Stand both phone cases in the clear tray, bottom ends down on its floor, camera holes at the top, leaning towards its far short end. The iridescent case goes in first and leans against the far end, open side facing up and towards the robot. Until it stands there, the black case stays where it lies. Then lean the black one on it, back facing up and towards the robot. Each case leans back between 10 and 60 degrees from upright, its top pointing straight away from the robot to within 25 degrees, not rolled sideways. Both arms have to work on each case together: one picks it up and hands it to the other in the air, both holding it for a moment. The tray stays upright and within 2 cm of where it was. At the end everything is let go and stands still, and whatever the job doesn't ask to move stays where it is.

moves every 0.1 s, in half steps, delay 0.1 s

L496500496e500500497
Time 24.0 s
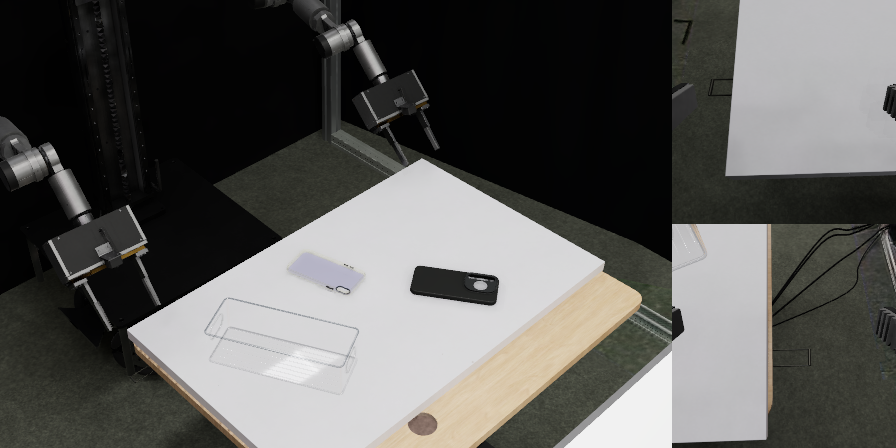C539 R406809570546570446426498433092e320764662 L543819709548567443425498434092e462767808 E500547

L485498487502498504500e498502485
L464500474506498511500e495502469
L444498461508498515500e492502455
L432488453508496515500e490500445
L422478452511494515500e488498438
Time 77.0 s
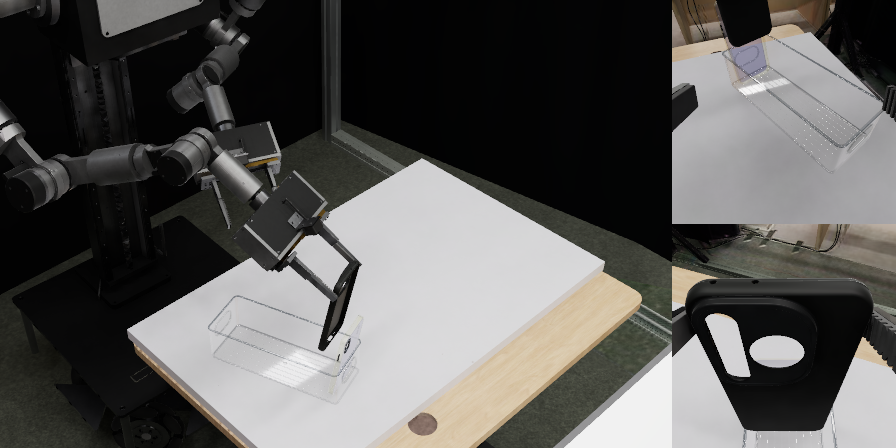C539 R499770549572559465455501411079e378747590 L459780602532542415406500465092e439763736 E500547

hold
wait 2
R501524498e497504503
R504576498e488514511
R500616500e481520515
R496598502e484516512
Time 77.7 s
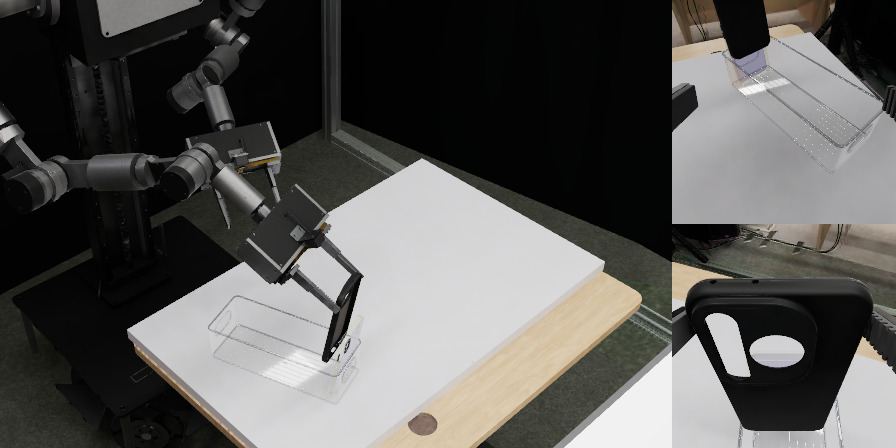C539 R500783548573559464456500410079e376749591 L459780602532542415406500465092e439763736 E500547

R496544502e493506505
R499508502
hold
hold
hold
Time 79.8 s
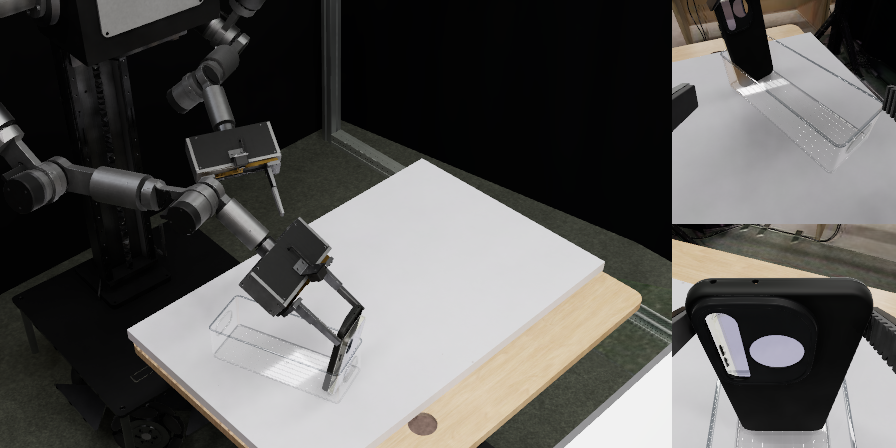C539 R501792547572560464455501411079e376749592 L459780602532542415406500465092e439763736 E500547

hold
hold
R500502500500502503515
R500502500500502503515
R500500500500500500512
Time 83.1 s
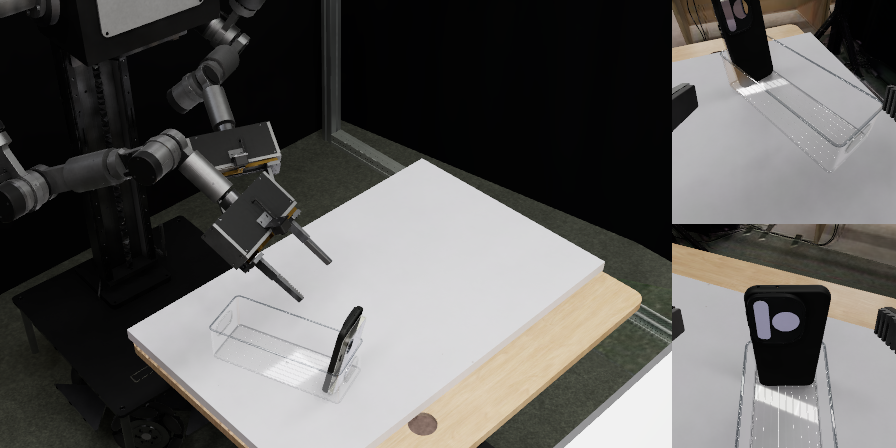C539 R487774555572559464455501411092e367756595 L459780602532542415406500465092e439763736 E500547

done
